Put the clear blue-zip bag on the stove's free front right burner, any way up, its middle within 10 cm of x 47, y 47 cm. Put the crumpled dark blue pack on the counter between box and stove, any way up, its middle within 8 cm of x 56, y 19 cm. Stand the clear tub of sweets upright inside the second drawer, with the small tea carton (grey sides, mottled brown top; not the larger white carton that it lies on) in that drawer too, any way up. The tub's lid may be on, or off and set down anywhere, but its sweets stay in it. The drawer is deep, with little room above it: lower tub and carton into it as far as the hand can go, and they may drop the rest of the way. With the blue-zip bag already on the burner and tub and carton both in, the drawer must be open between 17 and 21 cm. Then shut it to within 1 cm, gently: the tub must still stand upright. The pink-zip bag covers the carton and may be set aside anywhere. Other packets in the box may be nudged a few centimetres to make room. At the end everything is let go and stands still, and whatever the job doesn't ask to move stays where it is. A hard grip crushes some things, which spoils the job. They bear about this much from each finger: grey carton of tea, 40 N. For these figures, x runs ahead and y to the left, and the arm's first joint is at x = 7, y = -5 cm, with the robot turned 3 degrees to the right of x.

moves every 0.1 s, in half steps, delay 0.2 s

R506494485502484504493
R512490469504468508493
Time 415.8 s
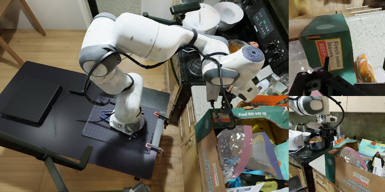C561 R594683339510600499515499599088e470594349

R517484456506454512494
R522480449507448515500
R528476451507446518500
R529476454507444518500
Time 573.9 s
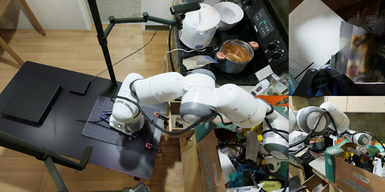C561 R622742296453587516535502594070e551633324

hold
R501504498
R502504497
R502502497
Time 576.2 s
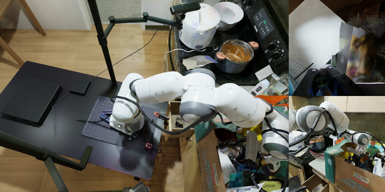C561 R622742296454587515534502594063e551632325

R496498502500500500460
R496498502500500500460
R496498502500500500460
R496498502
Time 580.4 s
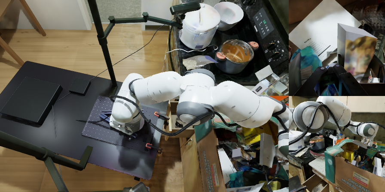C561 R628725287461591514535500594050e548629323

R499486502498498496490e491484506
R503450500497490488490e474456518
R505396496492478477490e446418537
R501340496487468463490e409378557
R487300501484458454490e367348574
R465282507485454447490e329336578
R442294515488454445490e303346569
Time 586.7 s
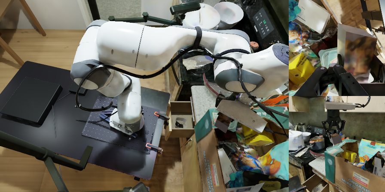C561 R584661316501600496418503557050e466595340

R457520593496472499490
R462518579496476499490
R464518580496476499490
R463520582495476496490
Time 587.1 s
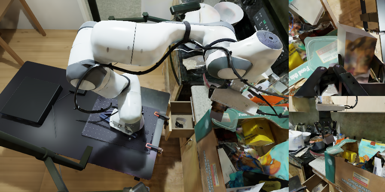C561 R581662328501600493412504547050e461597340

R463520592495474496490
R465518578497478498490
R467520582498478496490
R468520585498478496490
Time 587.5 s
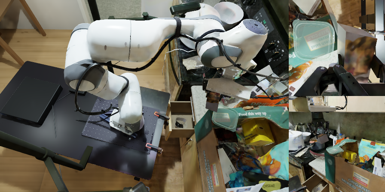C561 R578664340501600490407505536050e457598339

R468522595498478496490
R471520583498482496490
R471530583501480496490
R473540584501478496490
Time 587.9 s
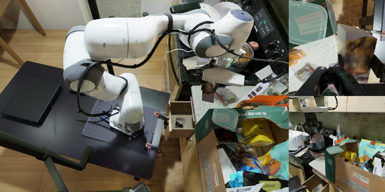C561 R575665351503599487403506526050e455599339

R471550590500474497490
R473544574500478497490
R477560562501488496490
R481574550499496494490
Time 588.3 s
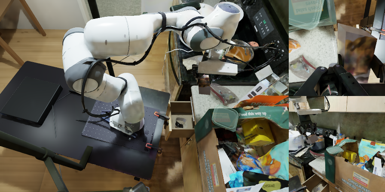C561 R572669362505599484401507514050e454599338

R481592546498500493490
R482580539
R486586529498502496490
R490590520496502495490
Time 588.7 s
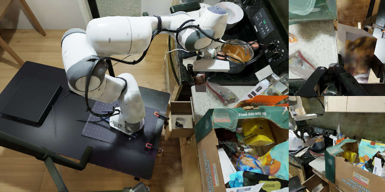C561 R571678369508598481401510510050e454599338

R494602515495502494490
R493588510495502494490
R494590508495502494490
R495592506495502494490
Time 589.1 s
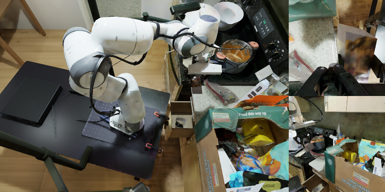C561 R571690373510597479401512511050e456598340

R496600505493502492490
R496584502492502494490
R496588502492504494490
R499590502492504494490
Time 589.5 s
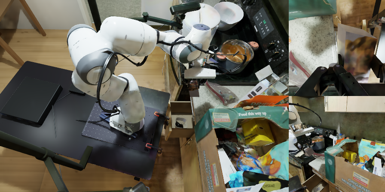C561 R571702375512597477402515511050e461597342

R499600502492504494490
R497586500494502495490
R496590499494502495490
R497592500494504495490
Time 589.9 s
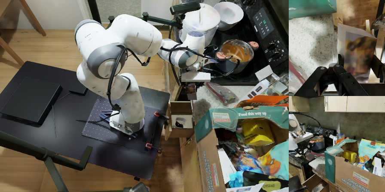C561 R571714376514595473402518512050e468595346

R497600500492504494490
R494586501495504496490
R492592501
R493594500497502500490
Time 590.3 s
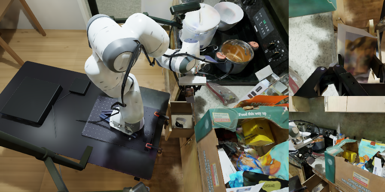C561 R572724377516594469403521512050e476593350

R494602498
R493586500
R495590504
R496592505501502506490
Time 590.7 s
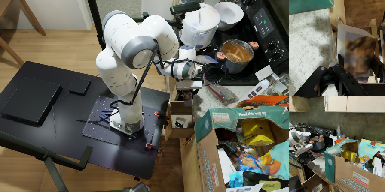C561 R571738377518593466403523512050e491594354

R498600506
R495586506501504506490
R494592508502504507490
R496596505502504507490
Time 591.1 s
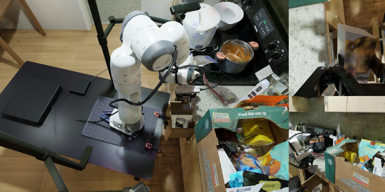C561 R571750377517592465403522511050e506597355

R498604503502502507490
R495588504502502507490
R492592511504502505490
R490592517505500506490
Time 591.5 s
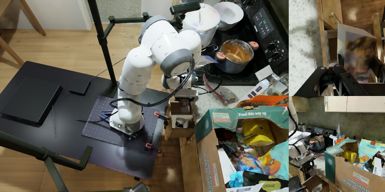C561 R572761377515592465403520512050e520602355

R490592520506500505490
R489598522508500506490
R490602525508500506490
R490596525508500506490
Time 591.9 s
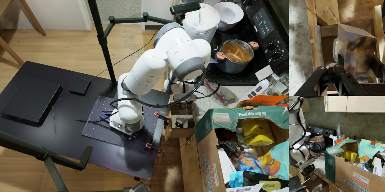C561 R571775378512593466402517513050e535611356

R490598527508500506490
R490598527511500505490
R490592527509498504490
R489584529511498505490
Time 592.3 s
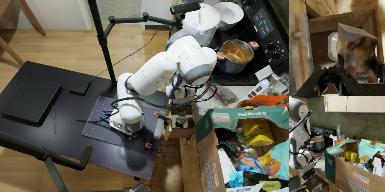C561 R571788381510595469402515513050e545622359

R489570529512500507490
R489558529512500507490
R490542525511500505490
R489532522510500503490
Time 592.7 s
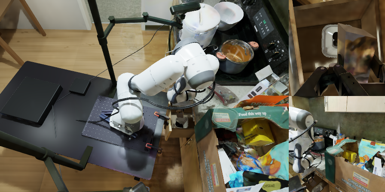C561 R570800384508596473402511513050e553632361

R487524521510500503490
R487518518509498501490
R487514518508498503490
R487514518508500503490
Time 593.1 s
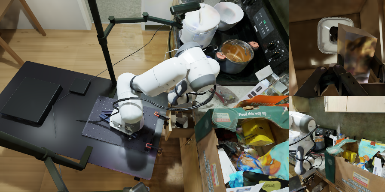C561 R570806387506597477401509514050e556638361

R487512518509500504490
R487512515508500503490
R487508511508500503490
R488502506
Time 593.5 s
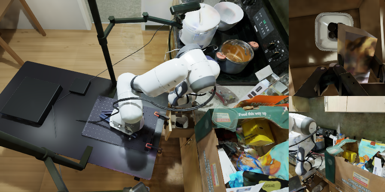C561 R570808389505598480401508514050e557640361

R488498503
R488496503
R488494503
R488494503
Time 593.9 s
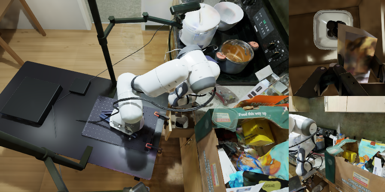C561 R570809389505598481401507514050e558642361

R489494502
R488494499
R490494497
R494494498
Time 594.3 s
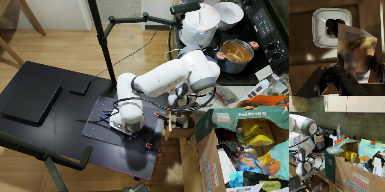C561 R569809390504598483401507514050e558642361

R498494499
R501494498
R503494500
R503494500
